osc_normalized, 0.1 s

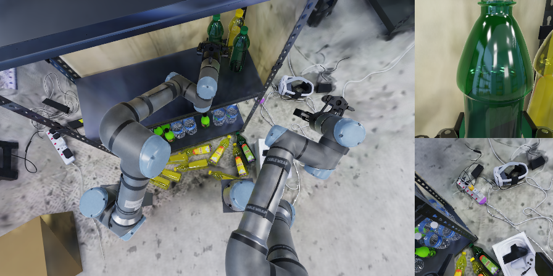R 302 -578 840, 48 -8 -87, -41 -90 -14, 87. L 685 -214 848, 95 -16 -28, -17 -99 0, 63. Camera 3 -151 1677, 26 -1 -97, -4 -100 0

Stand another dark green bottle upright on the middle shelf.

[0.000, 0.000, 0.000, 0.000, 0.000, 0.000, -0.99, -0.002, 0.000, -0.004, -0.004, 0.006, 0.000, -0.83]
